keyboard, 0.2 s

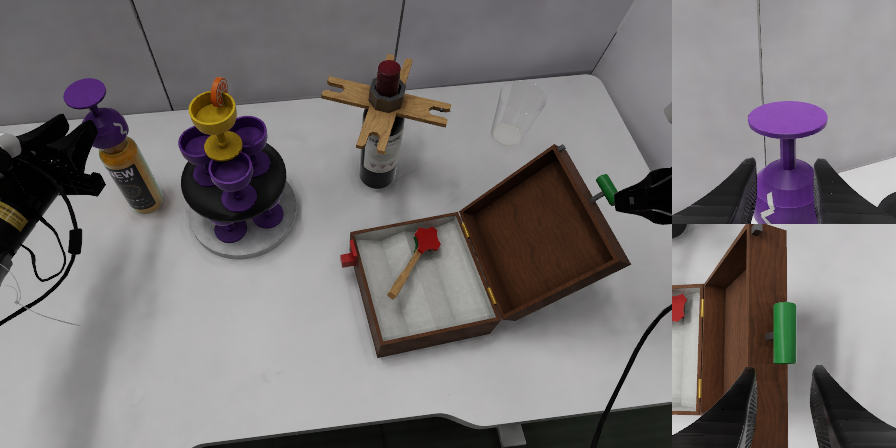R 336 470 312, -25 85 45, 96 17 21, 27. L -320 472 416, 25 10 96, 97 0 -25, 29. Camera 694, 0 86 51, 100 0 0

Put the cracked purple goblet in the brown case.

R> x1 L> f1 w7
